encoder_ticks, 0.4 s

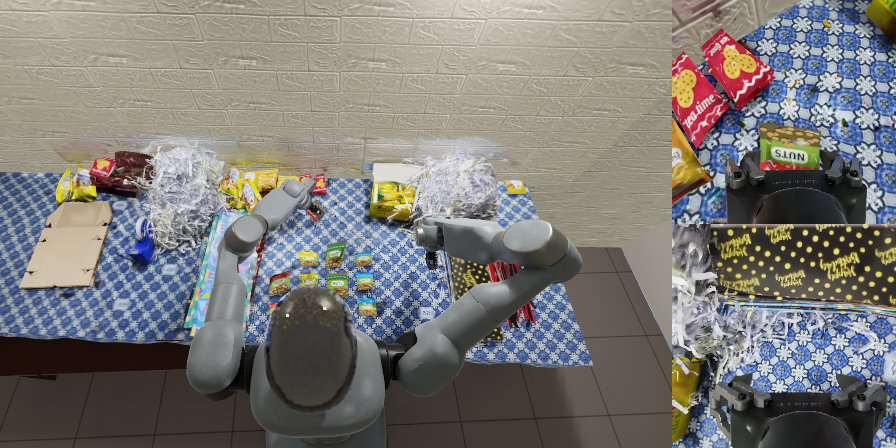R joints 71 47 -144 112 -140 25 28, 420 -403 158, 18 -17 -97, -98 -6 -17, 101. L joints -10 -85 96 -29 -98 37 20, 711 17 16, 29 -26 -92, -67 -75 1, 74. Camera -90 -27 1339, 48 -3 -88, -4 -100 1
2852,2585,406,3319,460,2331,2367,101,1938,1075,3141,1718,938,2471,2271,74

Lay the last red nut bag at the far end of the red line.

2852,2585,406,3319,460,2331,2367,101,1849,1123,3138,1593,888,2504,2226,69
